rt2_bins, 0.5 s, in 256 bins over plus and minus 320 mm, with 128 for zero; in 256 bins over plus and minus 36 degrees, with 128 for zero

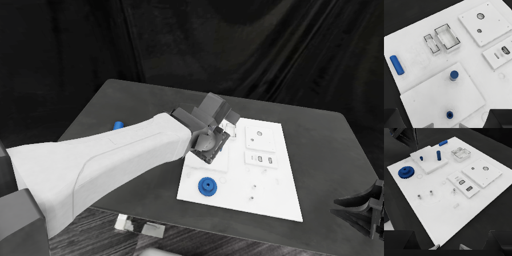R 287 -334 116, 48 64 -59, 79 -61 -2, 30. L 391 14 82, 48 -28 -83, -50 -86 1, 37. Camera 128 34 548, 61 6 -79, 17 -98 5

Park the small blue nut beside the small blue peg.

0 128 128 128 128 128 128 152 128 127 128 128 128 128 128
